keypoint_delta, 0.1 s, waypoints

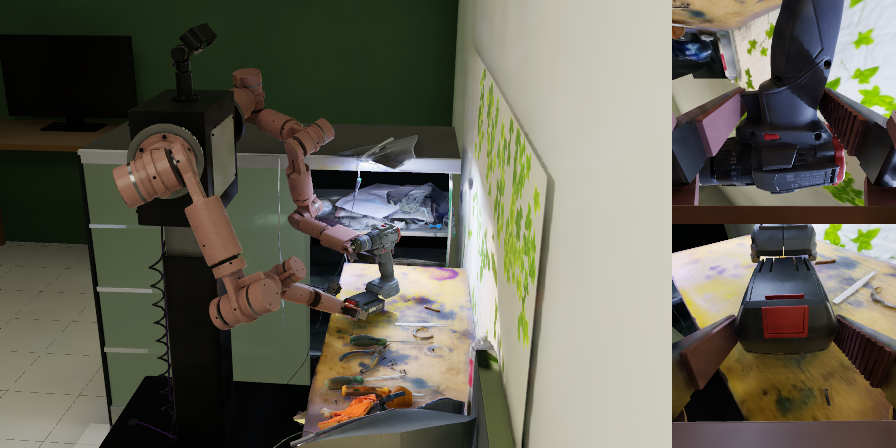R 47 887 1770, 61 50 61, 70 2 -72, 76. L 124 761 1844, 73 4 -68, 68 -8 73, 63. Camera 931, 0 34 94, 100 0 0

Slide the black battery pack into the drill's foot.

R505499505522500478479499522 L500500500485502483516498517
